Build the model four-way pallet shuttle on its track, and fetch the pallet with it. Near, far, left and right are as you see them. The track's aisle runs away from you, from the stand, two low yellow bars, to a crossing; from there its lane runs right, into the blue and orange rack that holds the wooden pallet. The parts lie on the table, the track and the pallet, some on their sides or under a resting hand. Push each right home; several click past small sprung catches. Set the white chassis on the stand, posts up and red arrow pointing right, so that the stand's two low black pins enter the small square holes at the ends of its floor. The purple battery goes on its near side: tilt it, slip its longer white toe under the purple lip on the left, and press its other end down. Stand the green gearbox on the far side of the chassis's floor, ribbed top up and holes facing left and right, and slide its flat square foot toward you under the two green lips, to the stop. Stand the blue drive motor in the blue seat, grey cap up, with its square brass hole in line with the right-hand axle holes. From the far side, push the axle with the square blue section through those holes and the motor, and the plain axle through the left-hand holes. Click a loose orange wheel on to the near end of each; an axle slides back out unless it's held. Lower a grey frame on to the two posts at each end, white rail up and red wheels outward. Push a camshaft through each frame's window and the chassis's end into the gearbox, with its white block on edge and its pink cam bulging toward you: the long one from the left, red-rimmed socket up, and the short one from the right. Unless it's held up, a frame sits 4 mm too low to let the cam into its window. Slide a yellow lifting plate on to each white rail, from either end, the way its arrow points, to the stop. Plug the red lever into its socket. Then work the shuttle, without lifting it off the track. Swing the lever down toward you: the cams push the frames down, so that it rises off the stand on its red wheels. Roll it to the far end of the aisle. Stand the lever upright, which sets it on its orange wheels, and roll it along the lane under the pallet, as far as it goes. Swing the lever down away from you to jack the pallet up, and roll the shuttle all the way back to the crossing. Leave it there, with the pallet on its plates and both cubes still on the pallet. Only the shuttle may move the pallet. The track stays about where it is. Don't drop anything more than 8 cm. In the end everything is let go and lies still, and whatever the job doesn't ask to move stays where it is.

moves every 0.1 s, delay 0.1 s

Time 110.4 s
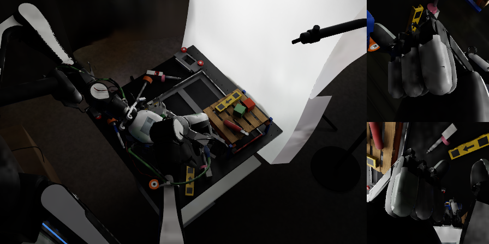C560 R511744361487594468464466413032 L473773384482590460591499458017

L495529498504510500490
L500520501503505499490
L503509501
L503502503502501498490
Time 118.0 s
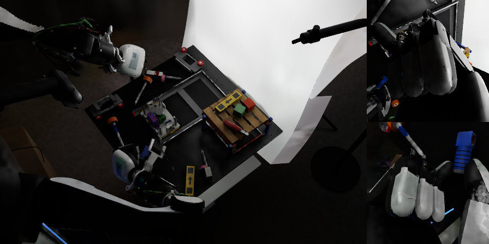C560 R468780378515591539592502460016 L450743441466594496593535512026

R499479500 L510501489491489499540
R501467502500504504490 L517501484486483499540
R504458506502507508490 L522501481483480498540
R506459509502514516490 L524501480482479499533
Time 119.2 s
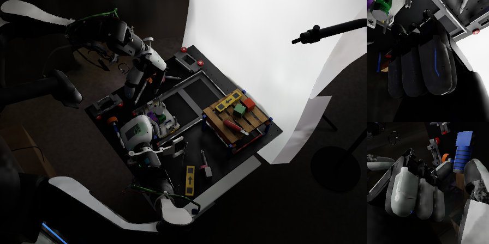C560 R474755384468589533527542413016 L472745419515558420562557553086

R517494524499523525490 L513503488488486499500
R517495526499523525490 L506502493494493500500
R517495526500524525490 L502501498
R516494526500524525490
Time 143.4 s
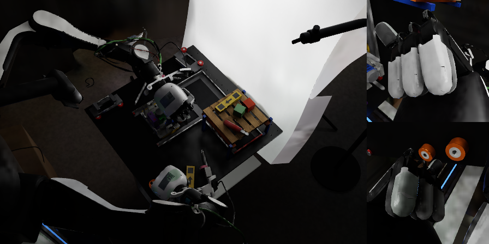C560 R495772338474594477566500425063 L503769417505600494547492412038

hold
R499500502
hold
hold
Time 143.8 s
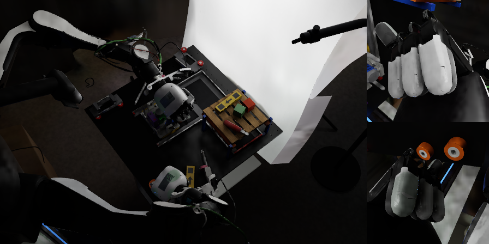C560 R495772338474594477566500425063 L503769417505600494547492412038

R499499503498504505491
R497498505495509509491
R497498509492512513493
R496498510491513516500
R497500511492513516500
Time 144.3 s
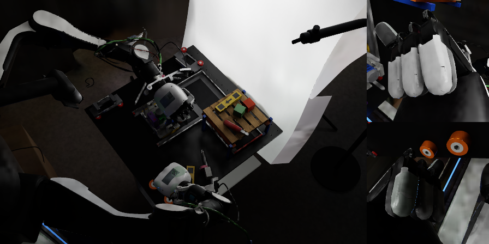C560 R493771340454584472553501415056 L503769417505600494547492412038

R496501510491513516500
R496508508493509512500
R497516506496506508500
R497521503498503505500
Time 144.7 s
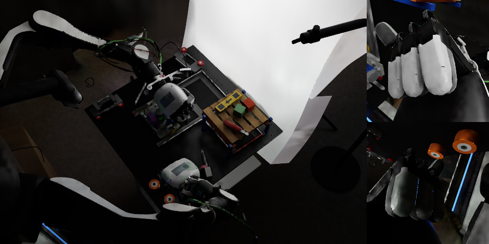C560 R493773343437573473540501409056 L503769417505600494547492412038

R497524500
R497520500
R496516500
R497509500499500501460
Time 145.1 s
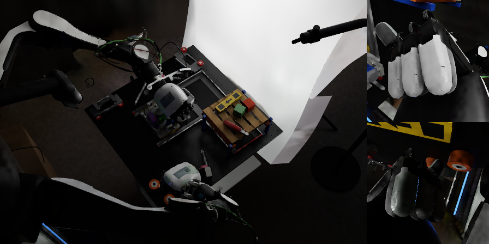C560 R492780343436571472540501408056 L503769417505600494547492412038

R498505500499500500460
R498503503501500500470
R496502507503500500482
R496502506502500500482
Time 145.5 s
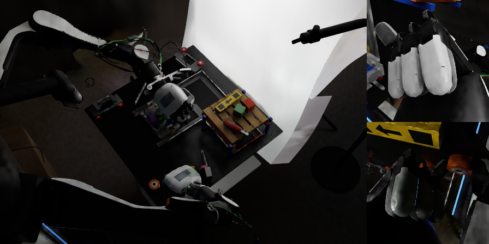C560 R493781341436571471540499409032 L503769417505600494547492412038

R496503505501500501482
R496503505
R496503505
R496503505
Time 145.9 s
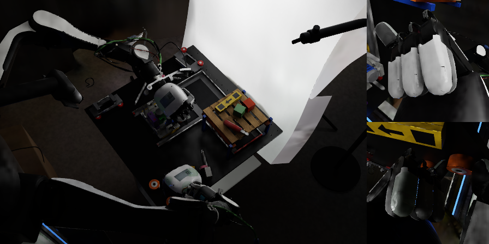C560 R493781341435571471540499409032 L503769417505600494547492412038

R496503504
R496503504
R496503505
R496492506 L505502502499504505460
R495482506501500499490 L511505503498508510460
R494472509503499494490 L515506508499510513475
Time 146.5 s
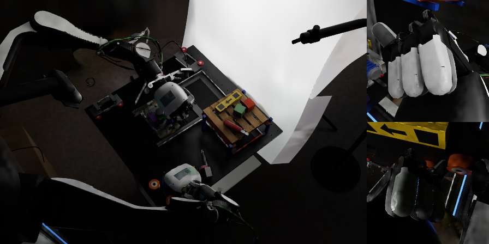C560 R491779343435570472540500408032 L503770420497600493544495411007

R496467510504497488490 L513507504499512516500
R495471517508496479490 L507512499499509511500
R492477524511494472490 L503516494499506506500
R488486528511493470490 L499516491499503503500
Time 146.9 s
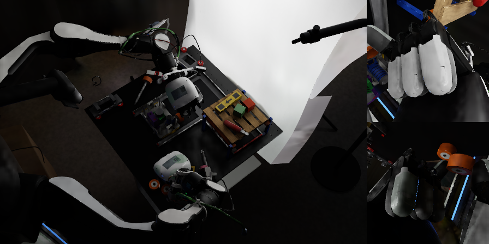C560 R489769350456586475546498411032 L506774422482598493536500407000

R486491531512491468490 L498514491
R484495533511489469490 L500507495
R481497535511488470490 L500502498
R481499538513488470490
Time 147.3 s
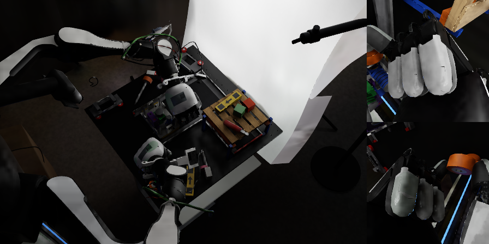C560 R485767362502599487555488417032 L505778420480598493534500406000

R477501538513488472490
R473503537513490475490
R471504540515490476490
R473506549522489474490
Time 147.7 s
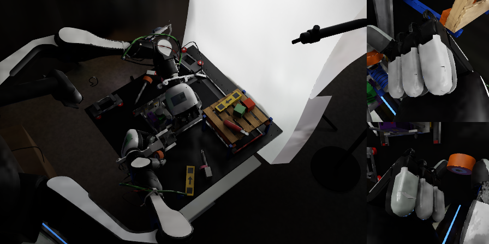C560 R480767376539592504558479422032 L505778420480598493534500406000

R474510553526492473490
R470519543522495482490
R471527530516499490490
R480525518509499497490
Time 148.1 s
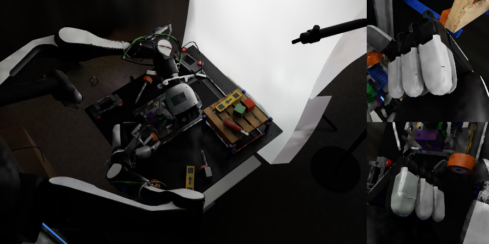C560 R475772392564571530557483419032 L505778420480598493534500406000

R490520510504500500490
R497509504
R499503501
hold
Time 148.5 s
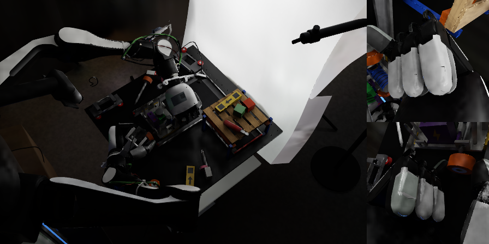C560 R473777394564570533557486419032 L505778420480598493534500406000

hold
hold
L497500499
L495500498
L494500497
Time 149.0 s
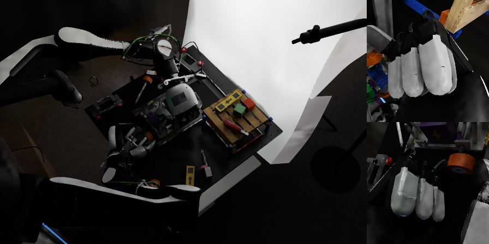C560 R473777394564570533557486419032 L505777419481598493534500406000

L493500498
L493500498
L493500498
L494500499
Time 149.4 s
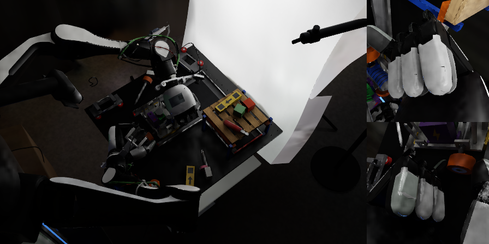C560 R473777394564570533557486419032 L503777418481598493534500406000

L497501500
L498501501
L498501501
L498501500
hold
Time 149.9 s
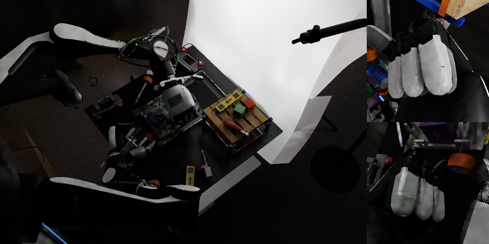C560 R473777394564570533557486419032 L503777418481598493534500406000

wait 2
R500501503
R499501506500501500490
R499501507
R501500507
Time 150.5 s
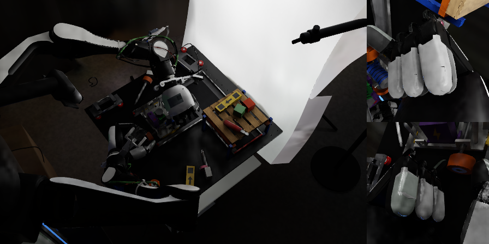C560 R472777395564570532556486419032 L503777418481598493534500406000

R505500506
R508500506
R508499506
R508498505
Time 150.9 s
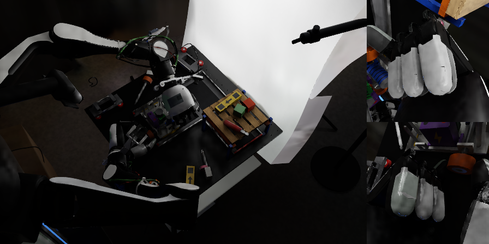C560 R474778397564570532556486418032 L503777418481598493534500406000

R508498505
R509498506
R509498506
R507498504
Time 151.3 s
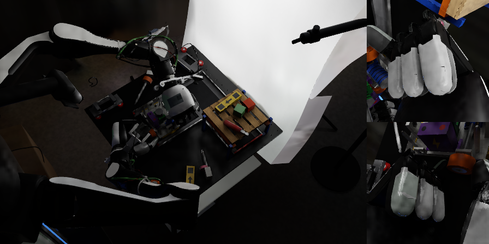C560 R475778399563570532556486418032 L503777418481598493535500406000

R505498503
R503498501
R502498501
R502499501
R502499501
R502499501
R502499501
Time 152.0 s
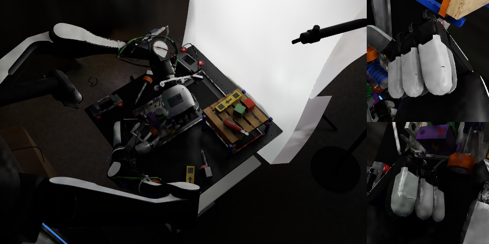C560 R476778399563570532556486419032 L503777418481598493535500406000

R502499501
R502499501
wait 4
R501499500500500500519
R501499500500500500519
R501499500500501499512 L502499501
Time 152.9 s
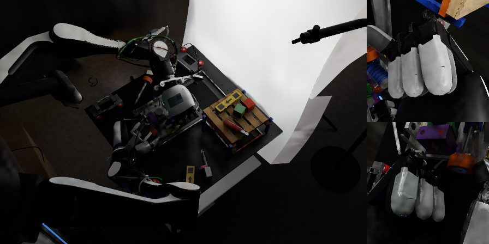C560 R476777399564570532556486419035 L503777418481598493535500406000

R499501499500500500508 L504499502
R499501500500500501507 L503499501
R499500500500500500506 L503499500
R500501499500500500506 L503499500
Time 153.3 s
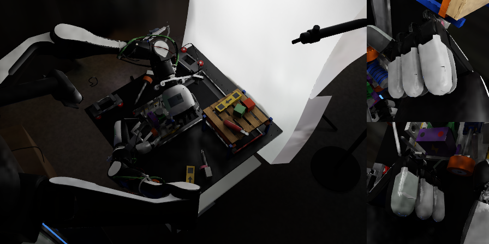C560 R476777399564570532556486418037 L503777418480598492534500406000

R500501499500500500506 L502499501
R499500500500500500506 L502498501
R499500500500500500505 L502498501
R499501500500500500505 L502499501
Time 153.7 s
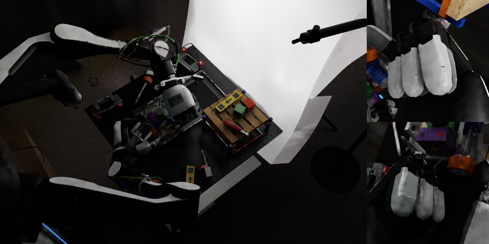C560 R476777399564570532556486418038 L503777418480598493534500406000

R500501500500500500505 L502499500
R500500500500500500505 L502499500
R500500500500500500505
R499500500500500500505
R499500500500500500505
R496492497500500500505 L503489503
R492484494500500501505 L506480506
R488473491500501501505 L505472511501497498540
R485469488500500501505 L501470513501495498540
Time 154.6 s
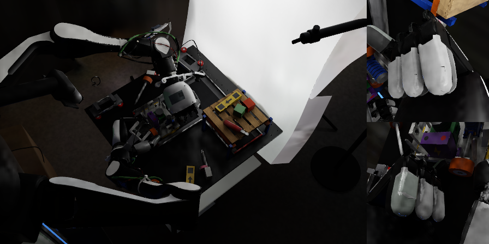C560 R475772398566568532555485418038 L505771420480598493535500406005

R486475489500500503505 L486480521502491498540
R490482491499500502505 L475491527503488498540
R493487493499500501505 L472498527503488499540
R495494495499500501505 L470499528503487498540
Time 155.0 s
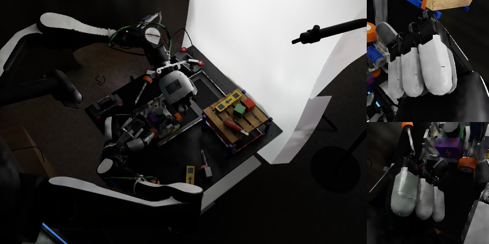C560 R472763395565569532555486418038 L498766427483598493547502412049

R496498497499499501505 L469498528503487498533
R497501498499499502505 L466498527503486498523
R497500499500500501505 L478498520502491499514
R496500499500499501505 L478498520502490499509
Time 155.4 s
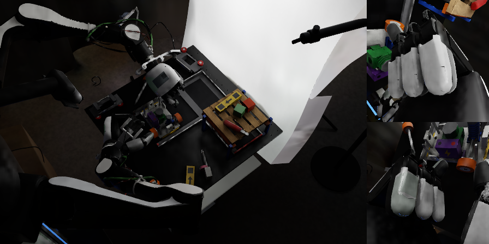C560 R472763395565569532554486417039 L488766436486599495560504420075

R495501499499499501505 L475499520502488498506
R496501499499499501505 L468499524502487498505
R498501499500500501505 L477499519501491500500
R499500500500500500505 L477498520502490499500
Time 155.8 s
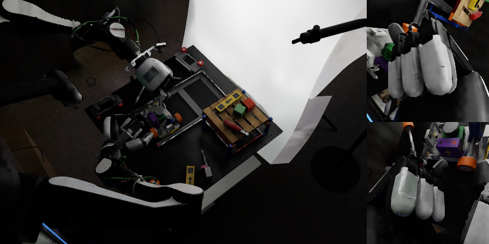C560 R471763394565569532555486418039 L479766444489599496570505429078

R499500500500500500505 L475498521503488498500
R499500500500500500505 L467500523502486499500
R500500500500500500505 L478500518501490500500
R500500500500500500505 L478499518501490500500
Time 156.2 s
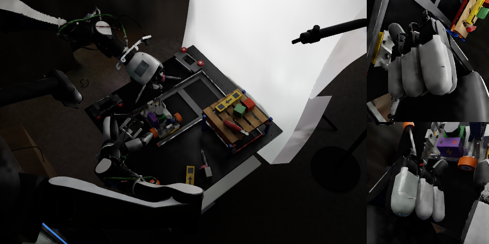C560 R471763395565569532555486418039 L471766451492600498580505440078

R500500500500500500505 L478499518502490498500
R500500500500500500505 L476500516501490499500
R500500500500500500505 L478500516501490500500
R500500500500500500505 L486499511500494500500
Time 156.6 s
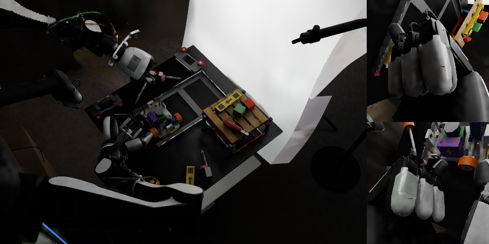C560 R471763395565569532555486418039 L464765458495600500587505450078

R500500500500500500505 L488500507500495501500
R500500500500500500505 L490499507501496500500
R500500500500500500505 L491500506500496500500
R500500500500500500505 L492500505500496500500
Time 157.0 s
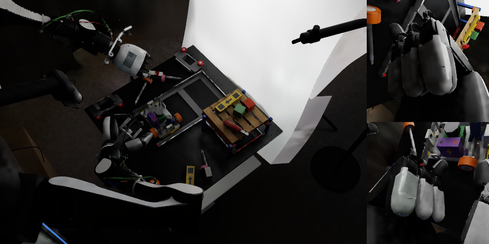C560 R471763395565569532555486418039 L461765460495600500589505455078

R500500500500500500505 L493500506501496500500
R500500500500500500505 L493500505500497500500
R500500500500500500505 L493500504500497500500
R500500500500500500505 L494500504
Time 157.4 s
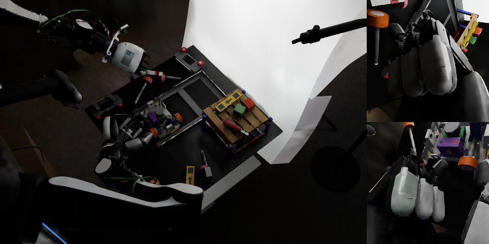C560 R471763395565569532555486418039 L458765463495600502591505459078

R500500500500500500505 L496500502
R500500500500500500505
R500500500500500500505
R500500500500500500505
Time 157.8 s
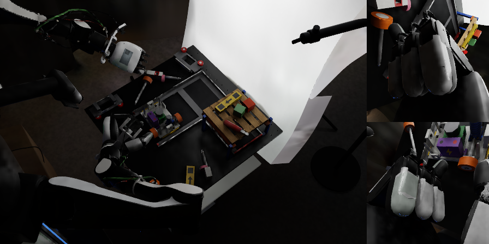C560 R471763395565569532555486418039 L457765464495600502591506460078

R500500500500500500505
R500500500500500500505 L511502496500499499472
R500500500500500500505 L522504493500498499472
R500500500500500500505 L531508487500498499481
R500500500500500500505 L534510483500500499493
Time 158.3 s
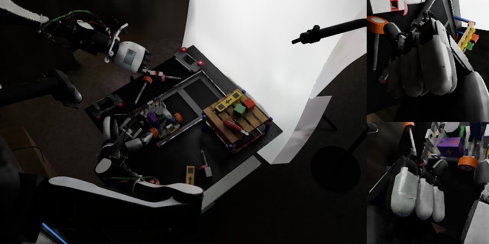C560 R471763395565569532555486418039 L463766463496600502593505463056

R500500500500500500505 L525509485
R500500500500500500505 L515513489
R500500500500500500505 L508517494
R500500500500500500505 L503519496499498502500
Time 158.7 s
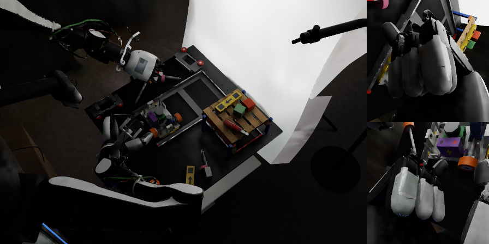C560 R471763395565569532555486418039 L470770458497600503592504461055

R500500500500500500505 L502516496
L502513496
L502511497
L501510498499501500500
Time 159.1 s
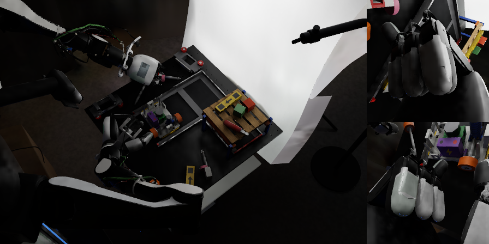C560 R471763395565569532555486418039 L470775458495600503593506463055

L501506498
L500506498
L501507499
L500509499
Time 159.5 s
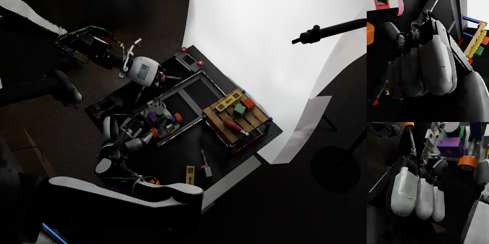C560 R471763395565569532555486418039 L470778458495600502592505462055

L501506498499500500460
L501502498499500500460
L501500499500500500469
L501500499500500500482
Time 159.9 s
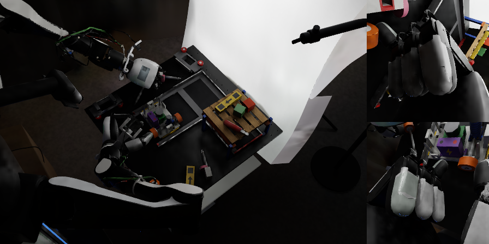C560 R471763395565569532555486418039 L470779457495600502592505462033

L501500499500500500482
L501500499500500500483
hold
hold
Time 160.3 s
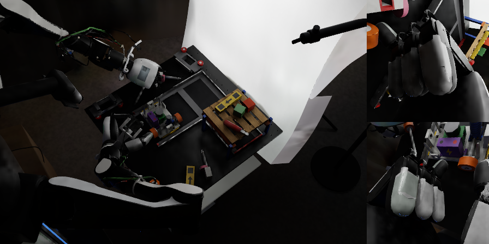C560 R471763395565569532555486418039 L470779457495600502592505462032

hold
hold
R499498508501502497540 L500490499
R497497516501503493540 L500480499
R491494525502505490540 L504470499501502498490
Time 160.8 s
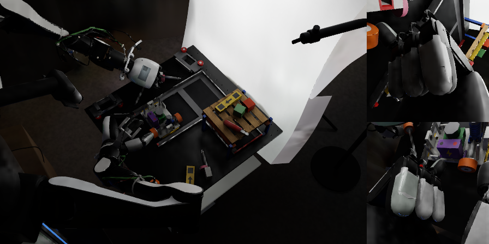C560 R471762397569565531553483417062 L471777456494600500593505462032

R486493530502506488529 L505464502501503498490
R482493533502506488520 L511465503502506499490
R479493533502506489512 L517466504504510498490
R482501526501504491508 L527474500504513499490
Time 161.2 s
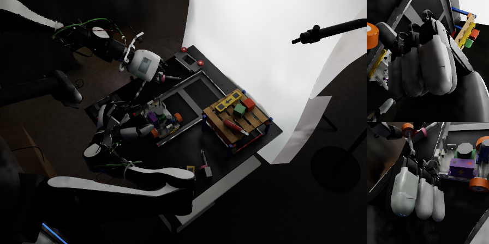C560 R469758408584549525541476412085 L474764455495600498590504456032

R484508519501503494506 L533481497503514500490
R490509509500501497505 L525490497502510500490
R494512503 L527496493501509500490
R498515501 L532500491500510501490
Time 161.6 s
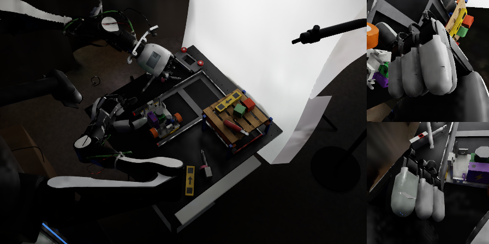C560 R465760413587544524538474411087 L484759453494600500583505444032

R499517501 L535500491500510500490
R499515500 L537502488499511500490
R499512501 L538504487499512501490
R500510500 L535504488500511501490
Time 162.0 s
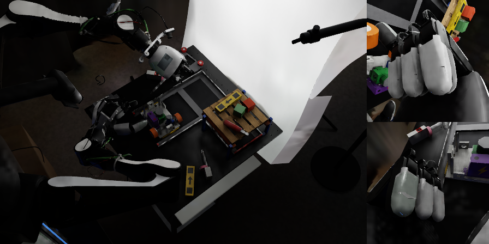C560 R465765413587544524537474411087 L496759450494600501574505433032

R501506500 L532513488500511501490
R501503500 L526521488499511502490
L521523490498509503490
L513515492499506502490
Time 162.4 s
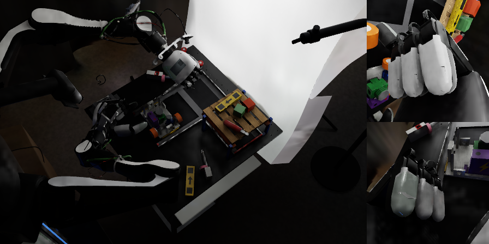C560 R465767413587544524537474411087 L507765448493600502564506424032

L508513493499504501490
L505514495499503500490
L503515497499502500490
L502514498500502501490
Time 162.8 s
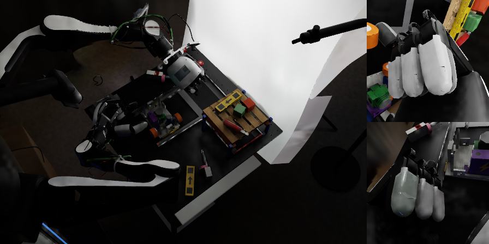C560 R465767413587543524537474411087 L509770446493600502561505421032

L502510497
L502507497499502500490
L501507498
L499508500
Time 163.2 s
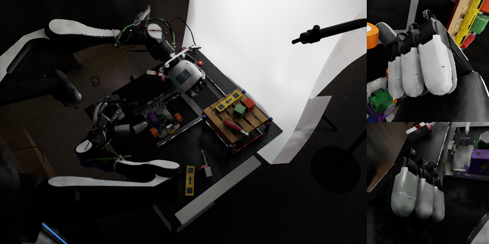C560 R465767413587543524537474411087 L510772445494600501559505419032

L498509500
L499507500
L499504500
hold
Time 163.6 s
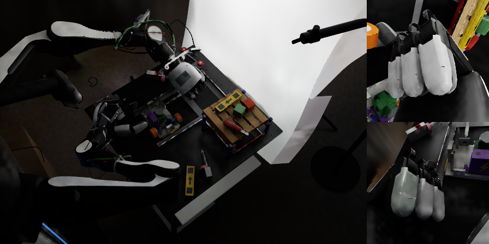C560 R465767413587543524537474411087 L510775445493600501559505419032

hold
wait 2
L498500499
L496500497499500501490
L494500496
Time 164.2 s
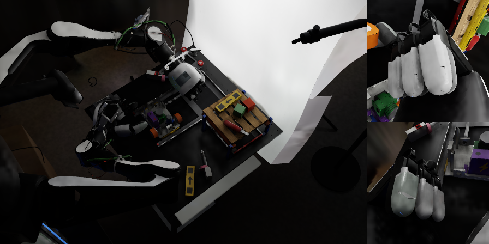C560 R465767413587543524537474411087 L510775444493600501559505419032

L494500497
L493500498
L493500497
L495501497
